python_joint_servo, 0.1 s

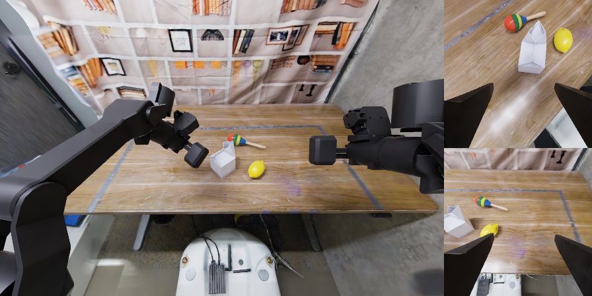R joints 0 70 73 -44 1 1, 352 -250 266, 75 -1 -66, -1 -100 0, 86. L joints -9 105 97 -54 18 30, 434 128 180, 40 -37 -84, -69 -72 -1, 86. Camera 84 35 549, 69 0 -72, -1 -100 -1
right.servo_j([0.008, 1.225, 1.270, -0.768, 0.019, 0.014])
right.gripper.move(0.086)
left.servo_j([-0.163, 1.830, 1.691, -0.939, 0.310, 0.531])
left.gripper.move(0.086)

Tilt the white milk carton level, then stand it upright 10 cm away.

left.servo_j([-0.173, 1.855, 1.709, -0.946, 0.318, 0.544])
